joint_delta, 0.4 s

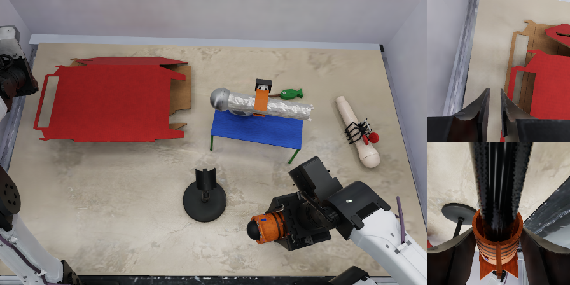R joints 29 64 47 -66 -6 105, 151 -157 104, 6 17 -98, -96 -24 -10, 60. L joints 20 118 91 -14 7 6, 524 481 111, 76 14 -64, 18 -98 0, 13. Camera 13 10 862, 41 -3 -91, 0 -100 3

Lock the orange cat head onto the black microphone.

R556528436511509544480 L499540465566454462499
